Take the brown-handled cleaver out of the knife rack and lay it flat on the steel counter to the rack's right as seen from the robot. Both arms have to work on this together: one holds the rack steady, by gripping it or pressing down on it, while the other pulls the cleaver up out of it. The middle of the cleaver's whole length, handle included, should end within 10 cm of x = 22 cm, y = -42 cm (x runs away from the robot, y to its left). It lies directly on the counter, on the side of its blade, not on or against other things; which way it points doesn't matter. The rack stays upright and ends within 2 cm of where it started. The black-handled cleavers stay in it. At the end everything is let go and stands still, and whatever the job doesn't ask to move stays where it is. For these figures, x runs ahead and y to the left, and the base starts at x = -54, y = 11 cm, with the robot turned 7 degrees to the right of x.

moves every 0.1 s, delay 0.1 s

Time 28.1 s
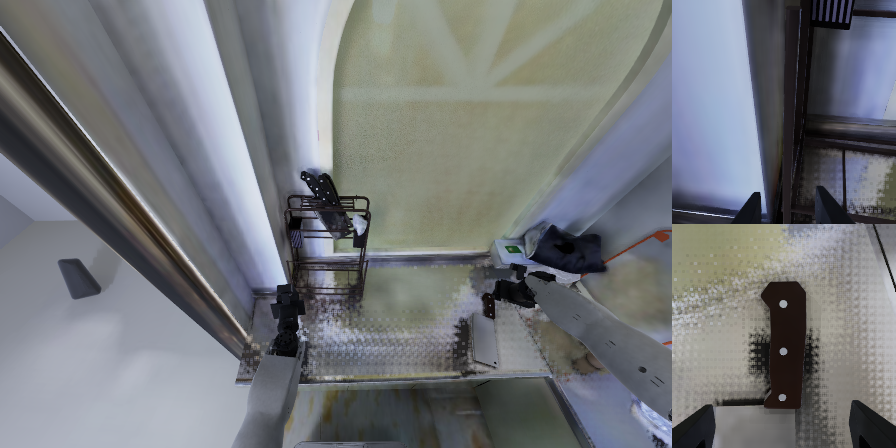C546 R656708353511595530595499468062e652617236 L462689354485526595599500516025e462654196 E500547

R503497502
R503498501
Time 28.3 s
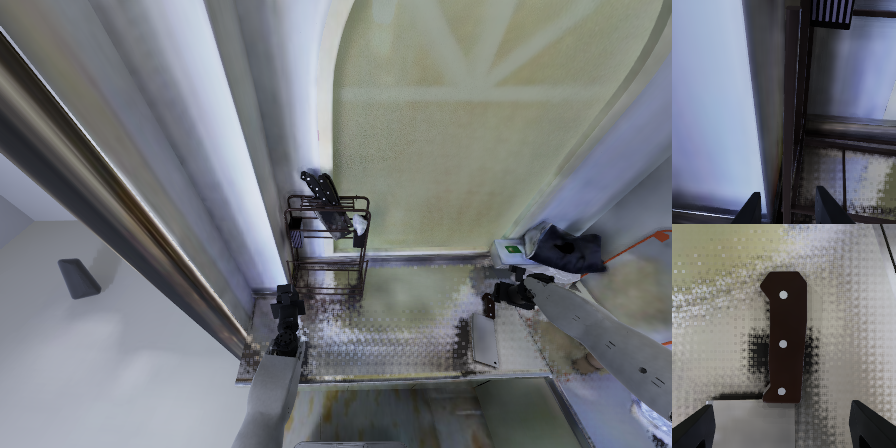C546 R657707354511594531594499467062e653616236 L462689354485526595599500516025e462654196 E500547

hold
R500501498
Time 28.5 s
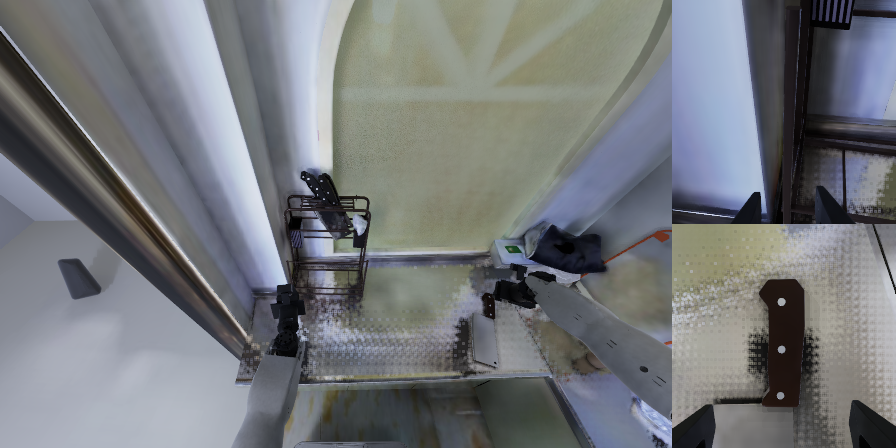C546 R657707354512594531594499467062e653616236 L462689354485526595599500516025e462654196 E500547

R500501499
hold
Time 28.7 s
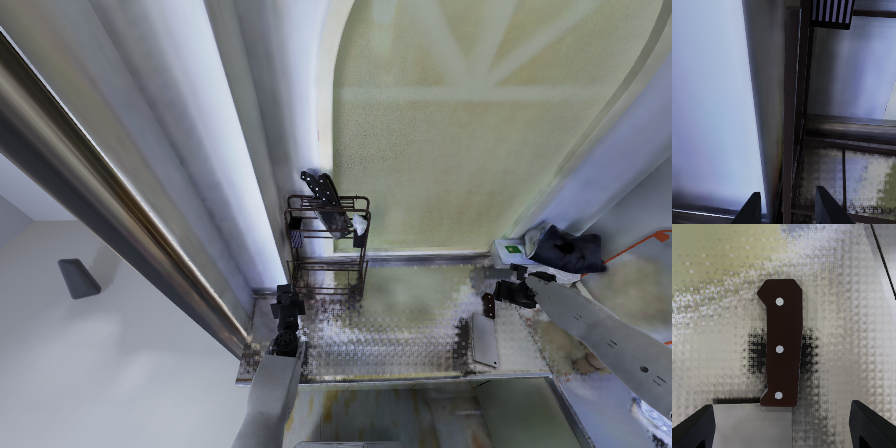C546 R657707354512594531594499467062e653616236 L462689354485526595599500516025e462654196 E500547

hold
hold
